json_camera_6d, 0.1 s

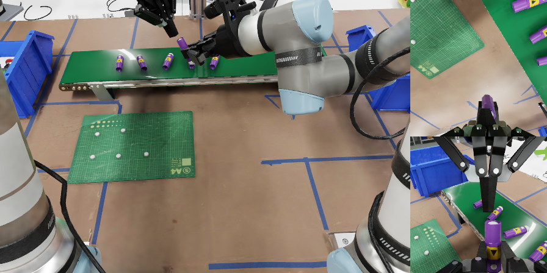R -39 -202 731, -73 -2 69, 53 -66 54, 18. L -75 -239 710, 43 76 48, 53 -65 55, 0. Camera 631, -1 -65 -76
{"right": {"position": [-0.039, -0.202, 0.731], "rotation": [-0.443, -0.751, -0.489, 0.526, -0.660, 0.537], "gripper": 0.018}, "left": {"position": [-0.075, -0.239, 0.710], "rotation": [-0.732, -0.018, 0.681, 0.528, -0.647, 0.550], "gripper": 0.000}}

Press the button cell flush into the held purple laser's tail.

{"right": {"position": [0.033, -0.212, 0.742], "rotation": [-0.568, -0.703, -0.428, 0.490, -0.706, 0.512], "gripper": 0.000}, "left": {"position": [-0.093, -0.254, 0.704], "rotation": [-0.736, -0.030, 0.676, 0.528, -0.651, 0.546], "gripper": 0.000}}
